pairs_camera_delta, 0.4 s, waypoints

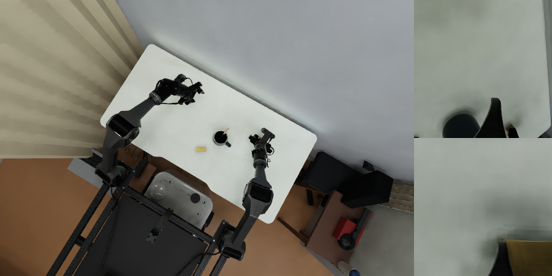R 311 13 1163, 28 -28 92, 80 59 -6, 58. L -48 -214 1023, 48 -2 88, 71 -57 -41, 59. Camera 1189, 0 -10 -100

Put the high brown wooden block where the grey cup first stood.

R: position x=+0 y=-4 z=+6 rotation rx=+0.7 ry=-0.5 rz=-0.4 grip=-14 | L: position x=+0 y=+0 z=+0 rotation rx=+0.2 ry=+0.2 rz=+0.0 grip=+1
